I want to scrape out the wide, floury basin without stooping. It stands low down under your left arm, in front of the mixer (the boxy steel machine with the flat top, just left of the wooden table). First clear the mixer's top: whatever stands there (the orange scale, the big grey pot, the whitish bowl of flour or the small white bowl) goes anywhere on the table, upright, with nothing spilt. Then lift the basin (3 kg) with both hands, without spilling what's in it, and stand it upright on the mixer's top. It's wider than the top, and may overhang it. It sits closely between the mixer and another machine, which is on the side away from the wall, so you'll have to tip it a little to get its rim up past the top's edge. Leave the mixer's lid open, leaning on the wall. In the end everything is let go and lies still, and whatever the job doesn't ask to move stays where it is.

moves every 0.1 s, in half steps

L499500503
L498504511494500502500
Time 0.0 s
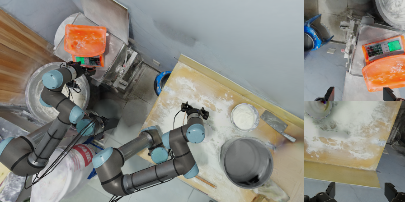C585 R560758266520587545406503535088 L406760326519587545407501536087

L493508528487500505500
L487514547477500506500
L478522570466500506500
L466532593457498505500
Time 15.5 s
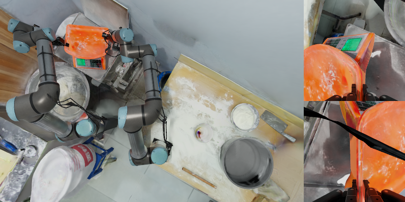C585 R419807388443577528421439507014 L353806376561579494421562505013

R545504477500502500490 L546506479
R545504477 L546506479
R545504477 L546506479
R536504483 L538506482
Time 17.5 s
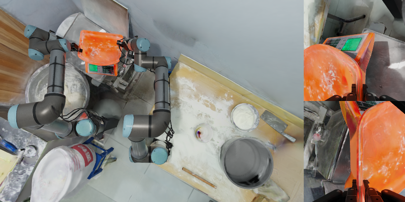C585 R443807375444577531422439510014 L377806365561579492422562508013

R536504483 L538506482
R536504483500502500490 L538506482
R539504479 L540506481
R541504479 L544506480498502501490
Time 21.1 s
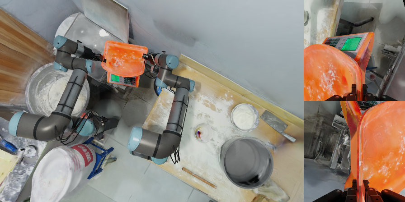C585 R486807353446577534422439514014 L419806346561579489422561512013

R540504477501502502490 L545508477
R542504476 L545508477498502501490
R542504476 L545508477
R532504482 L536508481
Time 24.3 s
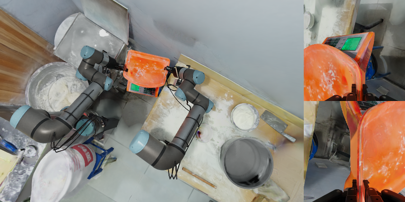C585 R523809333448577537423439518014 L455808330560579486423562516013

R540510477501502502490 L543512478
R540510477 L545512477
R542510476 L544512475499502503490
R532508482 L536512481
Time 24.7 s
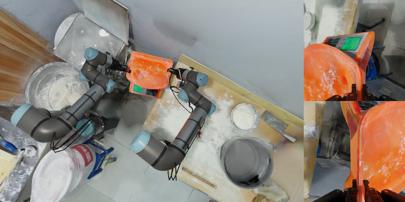C585 R529810330448577538423439518014 L461809328560579486423562517012

R532508482 L536514481
R534508481 L536514481498502501490
R535508479 L539516479
R539510477500502500490 L540516477
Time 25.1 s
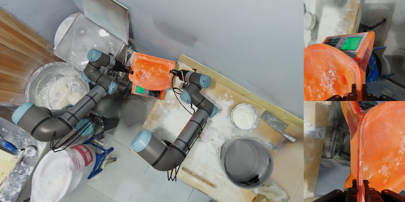C585 R533810328448577538423439518014 L465809326560579486423562517012

R540510477 L542516476498504501490
R540510477 L544516475
R540510477 L544516475
R532508482 L536514481
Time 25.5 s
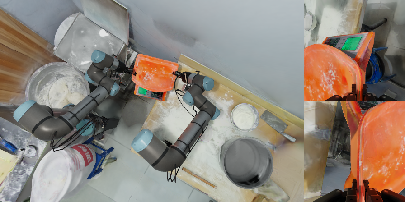C585 R538811325449577539423439519014 L470810324560579486424562518012

R532508482 L536514481
R534510481501502502490 L537514480
R536510481 L539516479
R539510477 L543516478
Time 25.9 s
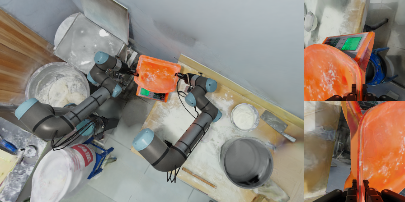C585 R543811323449577539423439519014 L475811322560579485424562518012

R540512477 L542516476498502501490
R540510477 L544516475
R540512477 L544516475
R532510482 L536514481
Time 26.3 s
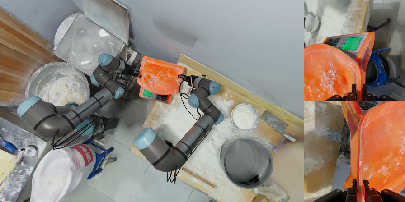C585 R548812320449577540423439520014 L480811319560579485424562519012

R532510482499502503490 L536514481499504503490
R532510482 L536514481
R536510481 L539516479
R539510479 L543514478
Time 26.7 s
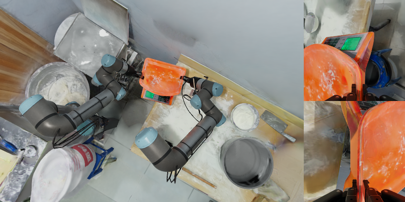C585 R551813318449577540424439520014 L483812317559579484424561519013

R541510479 L546512479
R541510479 L546512479
R541510479 L546512479500502500490
R532510484 L536512483
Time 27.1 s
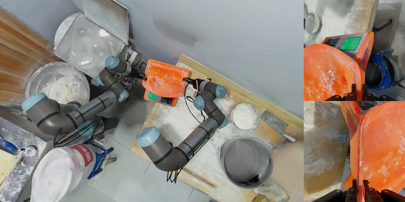C585 R557814315449576540424439521013 L489814315559579484424561520013

R534510483500502500490 L536512483
R534510483 L538510482
R538510482 L542512481
R539512479 L544512480500502500490
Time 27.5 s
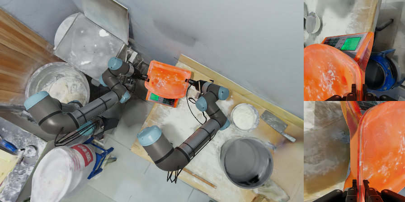C585 R560814313450577540424439521013 L492814313559579484424561520013

R541512479 L546512479
R543512478501502502490 L547512478
R543512478 L547512478
R534510483 L539510484
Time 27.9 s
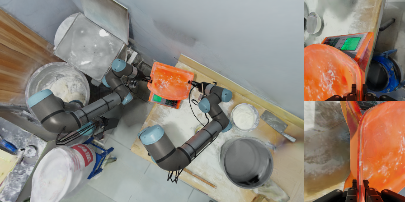C585 R566815310450577541424439522013 L498815311559579484424561521013

R534510483 L539510484500502500490
R534510483 L538510482
R537510480 L542510481
R539510479 L544510480498504501490
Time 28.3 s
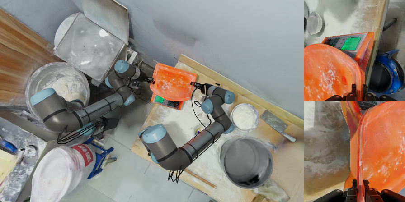C585 R570816308450576541424439522013 L502816309559579483424562521013

R541512479501502502490 L546510479
R543512478 L546510479
R543512478 L547512478
R534510483 L538510482
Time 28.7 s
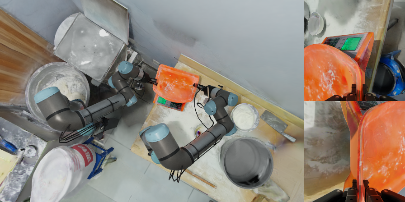C585 R574817305450576541424439522013 L506817307559579482424561522013

R534510483 L538510482
R534510483 L538510482500502500490
R537510480499502503490 L542510481
R539510479 L544512480
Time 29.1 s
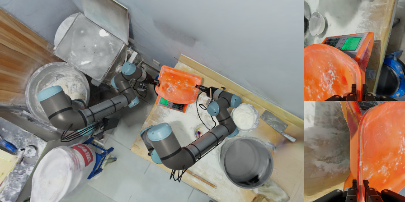C585 R579817303451576542424439523013 L511817305559579482424562522013

R541510479 L546512479
R543512478 L547512478500504500490
R543512478500502500490 L547512477
R534510481 L538510482
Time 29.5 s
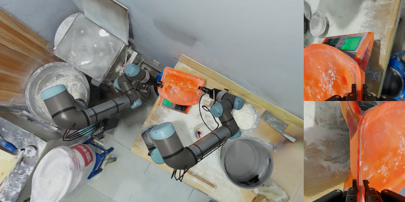C585 R584818300451576542425439524013 L516818303559579482425562523013

R534510481 L538510482
R534510481 L538510482
R537510480 L541510479
R539512479 L543512478
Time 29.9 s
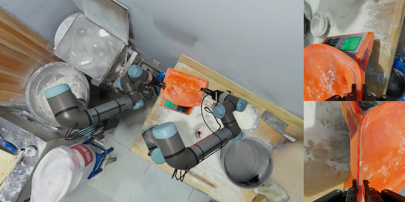C585 R589819298452577542424439524013 L521819301559579481425562524013

R539512479501502502490 L545512477
R539512479 L544512480
R537512480 L542512481500502500490
R534510483 L538510482
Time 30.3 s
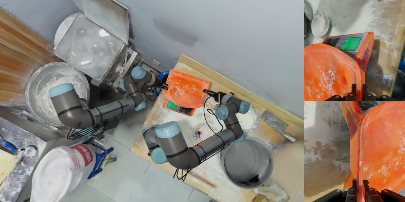C585 R593820295452577543425439524013 L525820299559579481425562524013

R529514485 L532514484
R524518489 L527518486
R518522491 L523522487
R516524492 L519524489
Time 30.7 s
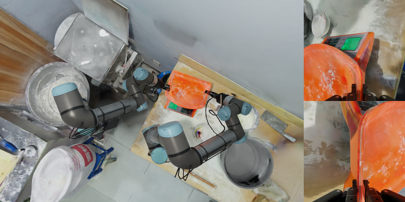C585 R596821294452576543425439525013 L528821297559579481425562524013

R514524493 L518524491
R512522493 L516522492
R511520494 L514520493
R509520495 L512520493
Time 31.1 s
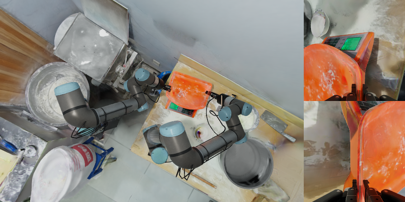C585 R598823293452576543425439525013 L530823296559579481425562524013

R507518495 L512518493
R507518495 L511518494
R505518496 L511516494
R505516496 L509516495501502502490
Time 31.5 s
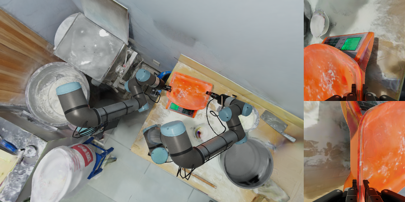C585 R599824292452576543425439525013 L531825296559579481425562524013

R503516497 L509514495
R504514499 L507514495
R504514499 L507514495
R503514497 L507514495
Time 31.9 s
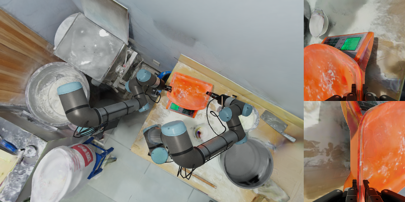C585 R600825292452576543425439525013 L532826296558579481425561525013

R503514497 L506512494
R503514497 L506512494
R504514499501502502490 L506512494
R504514499 L507512495
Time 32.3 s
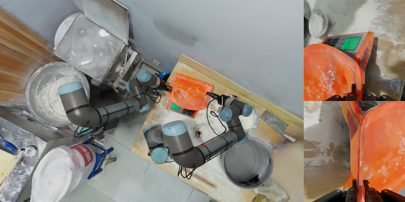C585 R600826291452576543425439525013 L532826296558579481425561525013

R504514499 L507512495
R504512499 L507512495
R502512499 L507512495
R502510499 L507510495
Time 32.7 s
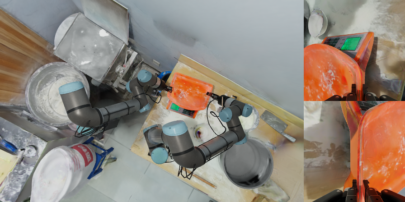C585 R601827291452576543425439525013 L533827295558579481425561525013

R500508500 L505510496
R500508500 L503508497
R498506501 L503506497
R498506501 L503506497
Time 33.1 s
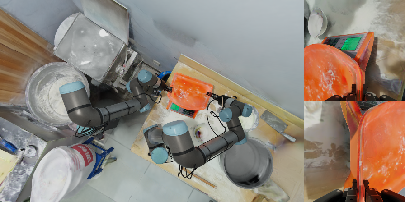C585 R601828291452576544425439525013 L533828295558579481425561525013

R498504501 L503506497
L503504497
L501502497
R498502501 L501504497
R498504501 L501506497
R498506501 L501506497
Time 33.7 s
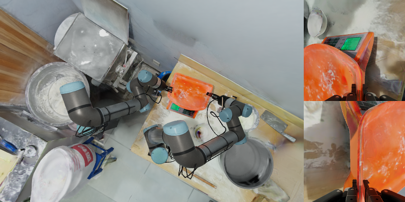C585 R601828291452576544425438525013 L533828295558579481425561525013

R496506501 L501508497
R496508501 L501508497
R496508501 L501510496
R496508501 L501510496
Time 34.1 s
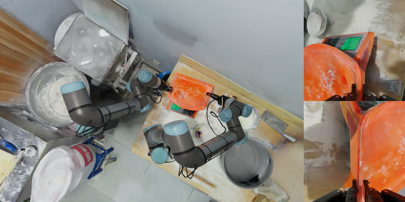C585 R602829291452576544425439525013 L534829295558579481425561525013

R496508501 L499510496
R500500500 L500500500
R500500500 L500500500
R502498499 L498498501
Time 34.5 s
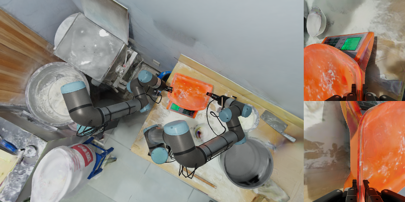C585 R602830291452576544425438525013 L534829295558579481425561525013

R504498499 L496500499
R504498501 L496500499
R504498501
R504498501
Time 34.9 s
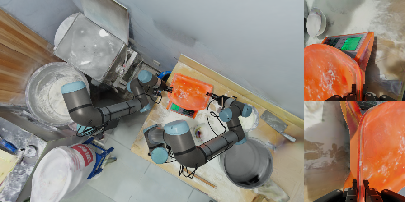C585 R602830291451576544426438525013 L534829295558579481425561525013

R504498501
R504496501
R504496501
R504498501
R504498501
hold
R504500501 L496504501
R504502501 L496506501
L496506501
R504502501 L496508501
R504504501 L498510501
R503504501 L496510501
R502504499 L496512501
R502506499 L496514499
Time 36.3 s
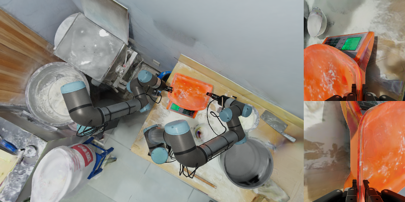C585 R602830291451576544426438525013 L534829295559579481425562525012

R502506499 L496514499
R502506499 L496514499
R502506499 L496514501
R502506499 L496514501
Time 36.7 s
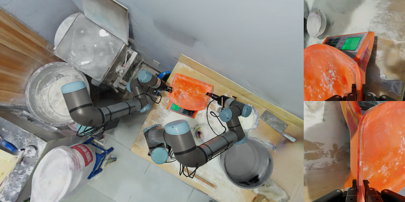C585 R602831291451576544426438525013 L534830295559579481426562525012

R503506501 L496514501
R502506499 L496514501
R502506499 L496514501
R502506499 L496514501
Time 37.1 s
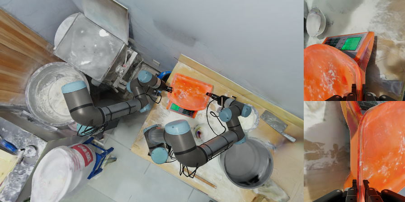C585 R602832291451576544426438525013 L534831295559579481426562525012

R502506499 L496514499
R502506499 L496512499
R502506499 L496514499
R502506499 L496514501
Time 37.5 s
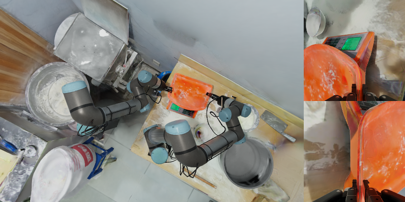C585 R602832291451576544426438525014 L534831295559579481426562525012

R502508499 L496516501
R502508499 L496518501
R500500500 L500500500500500500490
hold
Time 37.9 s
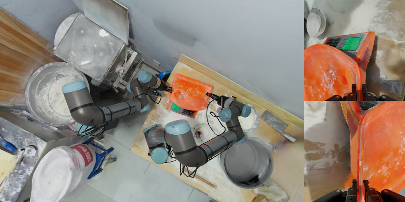C585 R602832291452576544426438525014 L534831295559578480426562525012

R499498498 L497500499
R497496499
R497496497
R497496497
R497496497500500500529 L497500499500500500530
R499496496500500500529 L498500501500500500530
R499496496500500500529 L498500501500500500530
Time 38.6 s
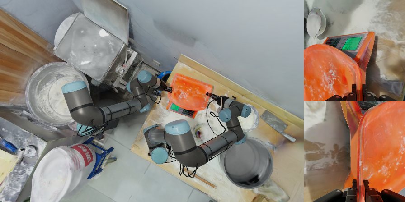C585 R602832291452576544426438525014 L534830295559578481426562525017

R499496498500500500529 L498500501500500500530
R501498497500500500527 L498502501500500500519
R501498497500500500512 L498502501501500502505
R517468483 L477470508506494500500
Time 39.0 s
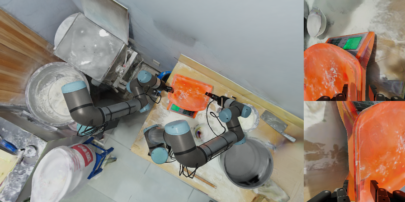C585 R602831290452576544426438525043 L533830295559578481426562526042

R535436468 L457436516515488499500
R547402459 L444402521520484501500
R554378455 L437378521523482504500
R541400466 L450400516518486504500
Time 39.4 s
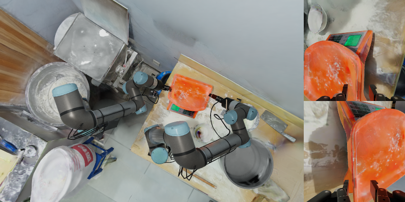C585 R606823287452576544426438525042 L529822297560579488425561526042

R528428477 L465428510512490504500
R516458486 L481458505507494502500
R508480493 L490480502
R505490496 L496492499
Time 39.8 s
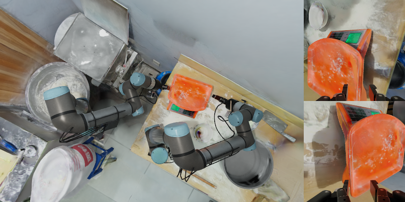C585 R609815284452576544426438525042 L524813299559580495423558526042

R504498499
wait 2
R499504503
R499504503
R499504503
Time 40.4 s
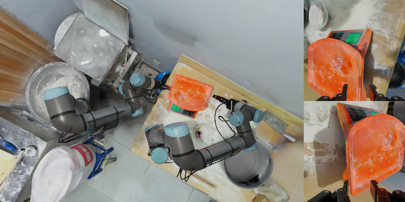C585 R609814284452576544425438525042 L524813299559580495423558526042

R498504501
R496504501
hold
hold
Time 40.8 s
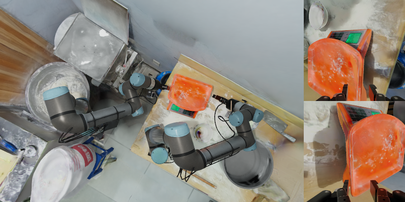C585 R609815284452576544425438525042 L524813298559580495423558526042

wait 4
L495498510501500502500
L478496538506498504500
L448496580510496509500
L411490630517492513500
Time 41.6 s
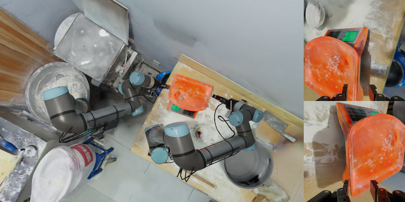C585 R609815284452576544426438525042 L523814301558581496422557526042

L367484678521490518500
L315480716526488525500
L343482676522490520500
L302480691522490526500
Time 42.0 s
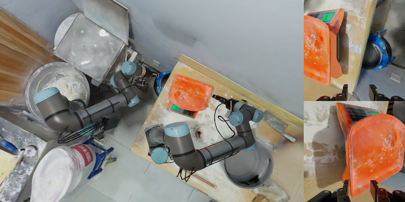C585 R609815284452576544426438525042 L504813325550586507416547527042

L348482638516492520500
L294478658518492527500
L232472670517492534500
L271474637515494529500
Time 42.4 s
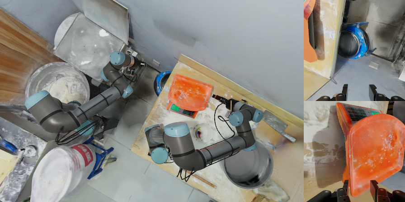C585 R609815284452576544426438525042 L480811344540591515410535527042

L325478598510494522500
L279474595508494527500
L211468595506494534500
L248472579505496530500
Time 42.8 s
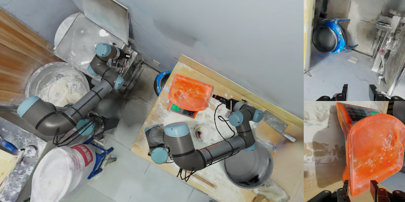C585 R609815284452576544426438525042 L452809357528594519406523526042

L305476554504496522500
L264470541499498526500
L202462523495498532500
L242466515495498527500
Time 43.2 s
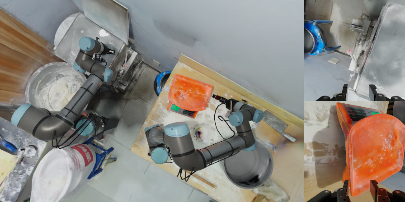C585 R609815284452576544426438525042 L423806363517597519404512525042

L190458490491498533500
L271466484494498524500
L233460457488498526500
L301468462490500519500
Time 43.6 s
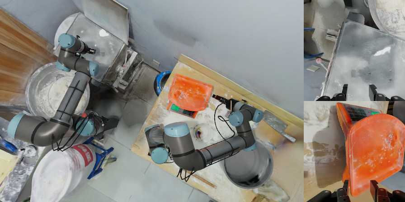C585 R609815284452576544426438525042 L394803362507598516403503524042

L265460434486500520500
L246454405480500522500
L293462418485500516500
L288458396481500518500
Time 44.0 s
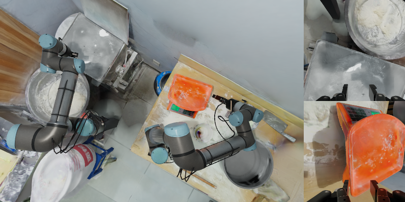C585 R609815284452576544426438525042 L363799352497600508403495524042

L301458385480502514500
L313458379481502513500
L339460384483502511500
L379468408486500507500
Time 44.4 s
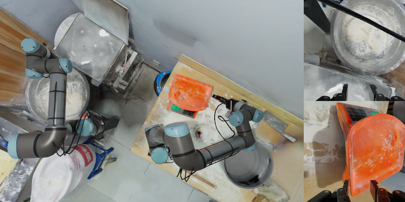C585 R609815284452576544426438525042 L341795339492600500404492526042

L422476437491500503500
L455484463
L476488481
L488492491
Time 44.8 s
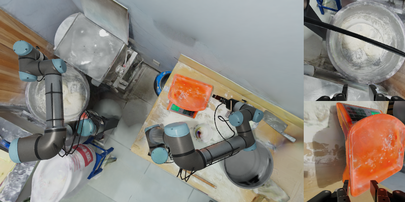C585 R609815284452576544426438525042 L333793333491600497404492526042

L494492496
L497494499
L500496500
hold
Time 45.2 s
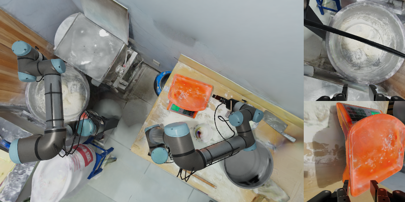C585 R609815284452576544426438525042 L333792332491600497404492526042

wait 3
L488508509
L451530522500496500500
L393566539500490500500
L316610550500482500500
